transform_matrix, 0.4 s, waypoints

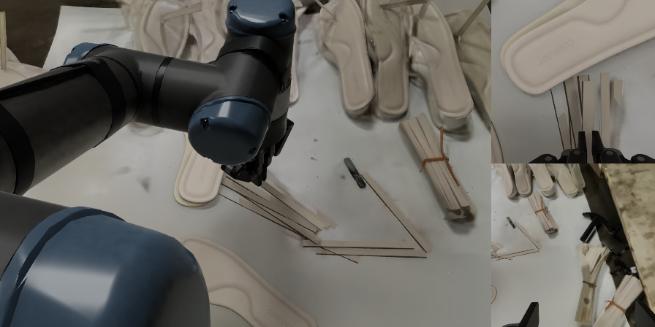R 372 -317 416, 47 -1 -88, -3 -100 0, 88. L 629 90 53, 0 0 -100, 87 -50 0, 10. Camera 150 0 765, 57 13 -81, 21 -98 0
right matrix: 0.882 -0.031 0.471 0.372 -0.029 -1.000 -0.012 -0.317 0.471 -0.003 -0.882 0.416; gripper: 0.088
left matrix: 0.498 0.867 0.000 0.629 0.867 -0.498 -0.001 0.090 -0.001 0.001 -1.000 0.053; gripper: 0.010

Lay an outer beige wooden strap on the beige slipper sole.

left matrix: 0.498 0.867 0.002 0.528 0.867 -0.498 -0.001 0.099 0.000 0.002 -1.000 0.059; gripper: 0.000
